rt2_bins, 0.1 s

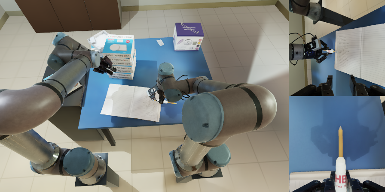R 379 -111 47, 0 0 -100, -97 25 0, 20. L 476 174 245, -13 -73 -67, 11 66 -74, 35. Camera -161 21 974, 53 -2 -85, -6 -100 -1

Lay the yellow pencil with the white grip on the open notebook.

0 129 131 128 128 128 128 254 128 128 128 128 128 128 154
